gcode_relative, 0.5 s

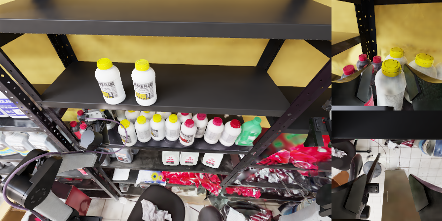R 275 -563 195, 46 1 -89, 1 -100 -1, 87. L 445 365 160, 87 33 36, 35 -94 1, 65. Camera -49 9 703, 68 3 -74, 5 -100 0

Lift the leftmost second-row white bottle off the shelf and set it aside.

T2 G91 G1 X12.6 Y6.0 Z-3.6 A0.1 B0.1 C0.3 S65.7
